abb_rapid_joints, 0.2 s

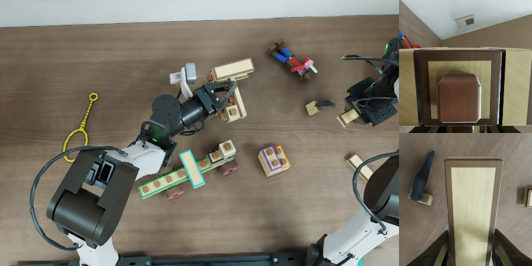R joints -21 109 94 -71 -4 41, 354 -368 132, 7 4 -100, -87 -48 -8, 31. L joints -28 109 48 61 32 -75, 403 -54 191, 53 -85 0, -21 -14 97, 31. Camera 29 31 896, 35 -1 -94, -3 -100 0
T_ROB_R: MoveAbsJ [-21.2,108.9,93.9,-71.4,-3.9,40.8], vmax, fine, tool0;
T_ROB_R: g_MoveTo 30.6;
T_ROB_L: MoveAbsJ [-28.1,109.3,48.1,61.1,31.5,-75.2], vmax, fine, tool0;
T_ROB_L: g_MoveTo 31.1;

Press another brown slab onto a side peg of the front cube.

T_ROB_R: MoveAbsJ [-17.0,103.1,92.3,-73.5,-5.3,48.3], vmax, fine, tool0;
T_ROB_R: g_MoveTo 0.0;
T_ROB_L: MoveAbsJ [-28.4,108.7,47.9,61.7,31.3,-75.5], vmax, fine, tool0;
T_ROB_L: g_MoveTo 0.0;
